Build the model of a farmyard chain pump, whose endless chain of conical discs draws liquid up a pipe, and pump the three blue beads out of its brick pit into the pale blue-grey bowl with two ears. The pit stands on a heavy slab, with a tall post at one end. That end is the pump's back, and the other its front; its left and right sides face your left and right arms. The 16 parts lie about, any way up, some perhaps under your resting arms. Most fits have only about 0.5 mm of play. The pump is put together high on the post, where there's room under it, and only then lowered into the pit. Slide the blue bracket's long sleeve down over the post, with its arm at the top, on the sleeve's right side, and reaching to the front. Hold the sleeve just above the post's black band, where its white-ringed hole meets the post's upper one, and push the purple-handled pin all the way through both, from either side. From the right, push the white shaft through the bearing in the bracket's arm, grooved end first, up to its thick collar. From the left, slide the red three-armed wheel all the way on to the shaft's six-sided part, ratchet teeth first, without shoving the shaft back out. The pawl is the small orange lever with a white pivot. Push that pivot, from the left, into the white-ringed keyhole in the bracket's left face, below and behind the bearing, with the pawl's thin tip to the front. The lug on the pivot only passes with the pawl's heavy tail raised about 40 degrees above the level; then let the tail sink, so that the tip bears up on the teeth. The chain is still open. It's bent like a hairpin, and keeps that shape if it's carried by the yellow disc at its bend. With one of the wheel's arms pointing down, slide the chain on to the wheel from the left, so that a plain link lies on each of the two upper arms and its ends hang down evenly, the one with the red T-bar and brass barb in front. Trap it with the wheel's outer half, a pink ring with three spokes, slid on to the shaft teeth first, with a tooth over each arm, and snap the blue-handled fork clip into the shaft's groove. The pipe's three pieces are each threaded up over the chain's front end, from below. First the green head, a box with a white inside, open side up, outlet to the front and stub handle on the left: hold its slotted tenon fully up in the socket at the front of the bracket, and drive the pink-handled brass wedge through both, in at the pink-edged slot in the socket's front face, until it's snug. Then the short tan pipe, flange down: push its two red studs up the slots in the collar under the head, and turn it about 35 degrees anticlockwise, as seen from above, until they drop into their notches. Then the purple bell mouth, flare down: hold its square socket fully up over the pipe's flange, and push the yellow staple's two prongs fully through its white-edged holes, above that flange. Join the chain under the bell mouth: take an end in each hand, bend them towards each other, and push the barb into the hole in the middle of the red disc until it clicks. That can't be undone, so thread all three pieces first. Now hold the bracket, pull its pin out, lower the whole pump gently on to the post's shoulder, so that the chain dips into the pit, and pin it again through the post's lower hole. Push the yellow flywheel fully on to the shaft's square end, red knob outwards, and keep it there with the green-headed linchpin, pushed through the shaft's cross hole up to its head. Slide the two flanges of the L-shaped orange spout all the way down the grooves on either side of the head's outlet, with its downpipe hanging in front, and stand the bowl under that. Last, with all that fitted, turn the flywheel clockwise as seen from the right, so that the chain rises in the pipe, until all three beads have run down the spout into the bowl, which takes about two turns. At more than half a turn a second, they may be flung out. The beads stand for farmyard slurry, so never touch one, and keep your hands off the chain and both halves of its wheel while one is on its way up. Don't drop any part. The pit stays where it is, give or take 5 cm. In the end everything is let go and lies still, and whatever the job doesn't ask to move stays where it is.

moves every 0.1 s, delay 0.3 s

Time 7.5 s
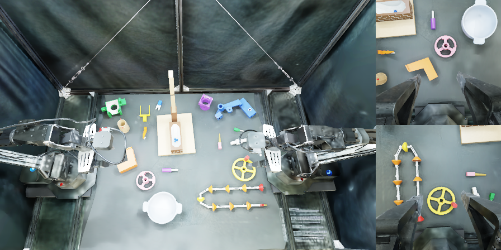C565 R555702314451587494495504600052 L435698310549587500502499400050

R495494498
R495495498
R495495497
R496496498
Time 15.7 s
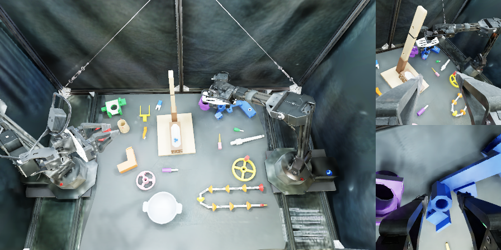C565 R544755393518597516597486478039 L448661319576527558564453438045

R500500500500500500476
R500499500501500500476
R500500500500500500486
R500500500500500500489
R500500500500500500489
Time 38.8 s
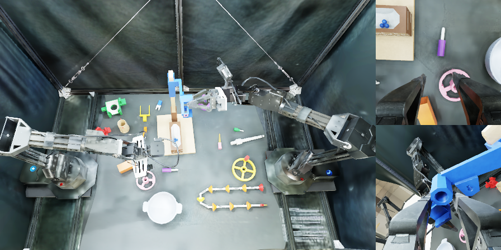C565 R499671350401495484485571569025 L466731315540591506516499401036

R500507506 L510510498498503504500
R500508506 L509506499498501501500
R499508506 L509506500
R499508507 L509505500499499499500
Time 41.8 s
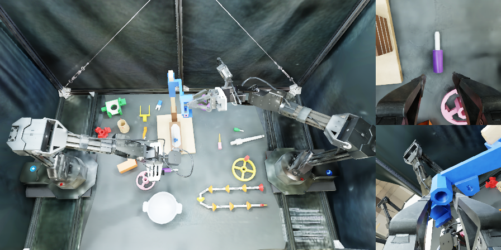C565 R499671350401495484485571569025 L474749315527596500503499400036

R499508506 L498517500
R499508507 L498516500
R500508507 L498516500
R500507507 L497516500
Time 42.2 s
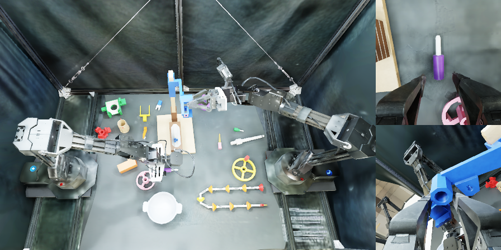C565 R499671350401495484485571569025 L475754315527596500503499400036

R499508506 L498515500
R499508506 L496513500
R499508506 L496510500
R499508506 L496508500
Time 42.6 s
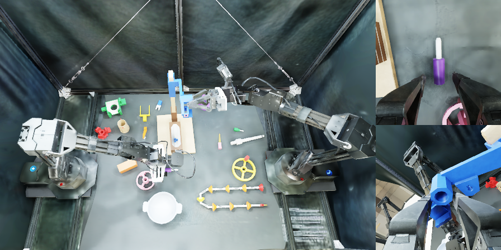C565 R499671350401495484485571569025 L476756315527596500503499400036

R499508507 L496508499
R499508506 L495508500
R500507506 L496506499
R500507506 L497504500
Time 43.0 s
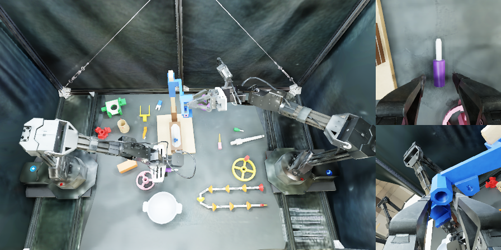C565 R499671350401495484485571569025 L477757315527596500503499400036

R500508507 L498503500
R499508506 L499501499
R499508506
R499508506
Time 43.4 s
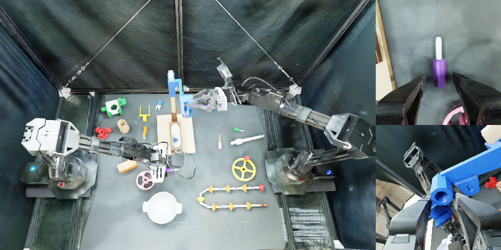C565 R499671350401495484485571569025 L476759315526597500503499400036

R499508506
R500508507 L499500500500500500471
R499508506 L499501500500500501471
R499508506 L500500500500500500483
R500508507 L500500500500500500491
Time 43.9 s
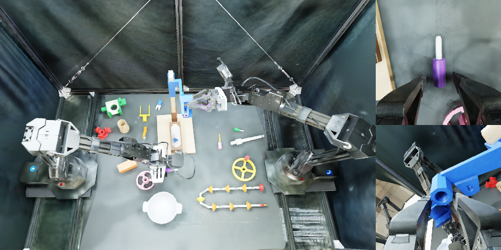C565 R499671350401495484485571569025 L476759315525597500503499400030

R499508506 L500500500500500500491
R499508506 L500500500500500500491
R499508506 L500496500
R499507507 L500493500
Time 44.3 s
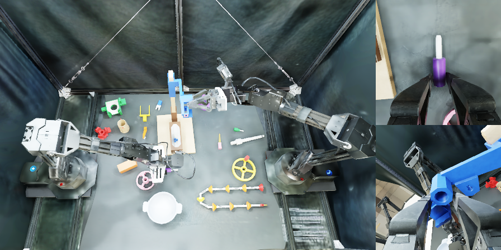C565 R499671350401495484485571569025 L475759315525597500503499400016

R500507506 L501481500
R500508507 L502470500
R499508507 L505460500
R499508506 L507456500500500497490
R499508506 L506468500500500497490
R500508507 L506480500501500497490
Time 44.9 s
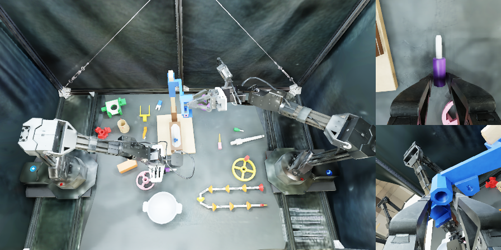C565 R499671350401495484485571569025 L474755315522598500503499400016

R499508506 L505488500501500497490
R499508507 L505490500500500497490
R499507506 L505490499500500497490
R499508507 L506490499500500496490
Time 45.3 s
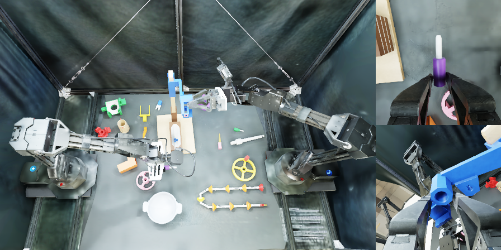C565 R499671350401495484485571569025 L474748315522598500503499400016

R499507506 L505492499
R500508507 L503496500
R500507507 L502498499
R499507507 L502499500
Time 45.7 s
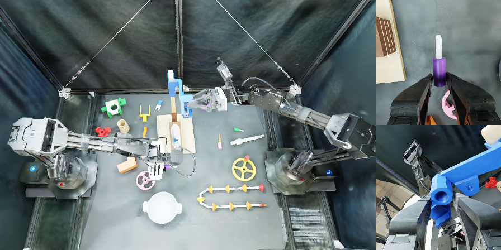C565 R499671350401495484485571569025 L475746315524597500502500400016

R499508507
R499508507
R499508506
R500508507
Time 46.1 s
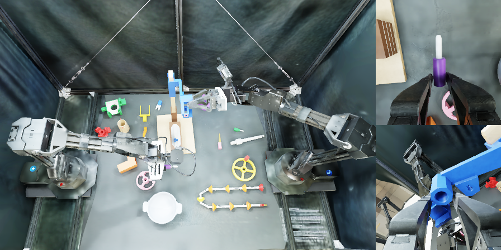C565 R499671350401495484485571569025 L475746315525597500503500400016

R500508507
R499508506
R499508506 L495485516502500500490
R499508506 L491470531503499500490
R499508506 L488459544505499500490
R499508507 L487456549505498500490
R499508506 L486456548506499500490
R500508507 L486457547506498500490
R500507506 L486457546506498500490
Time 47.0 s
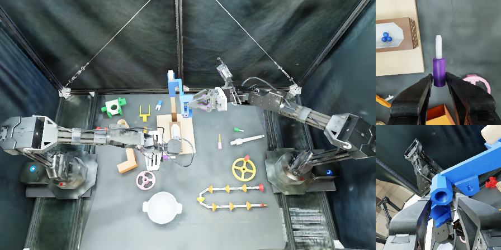C565 R499671350401495484485571569025 L473735325526597504503504400016

R499508507 L486458546506498500490
R499508507 L486457546506498500490
R499508507 L486457547505498501490
R500508507 L486457547505498501490
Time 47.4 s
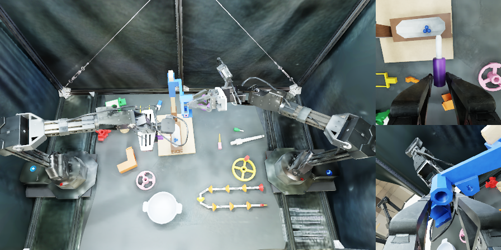C565 R499671350401495484485571569025 L468720340526596512504511401016

R500507506 L486457546505498501490
R499508506 L486458547506497502490
R499508506 L487458547506497502490
R499508506 L496469539504498502490
